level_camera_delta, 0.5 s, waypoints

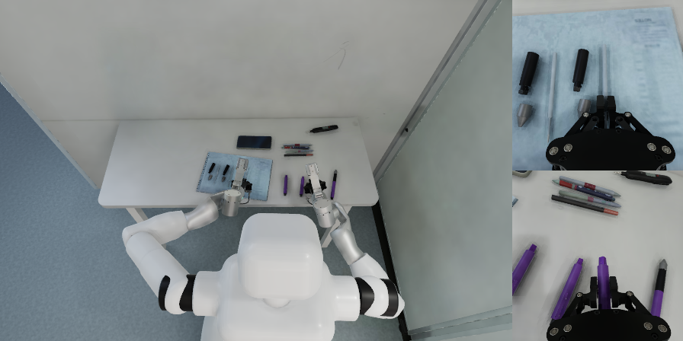R 250 1120 664, 2 54 84, 95 -27 15, 14. L -41 1156 687, 15 64 75, 98 0 -20, 4. Camera 1179, 1 84 54, 100 -1 0

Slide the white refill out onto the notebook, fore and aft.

R513540499499541531486 L500501499500500500496
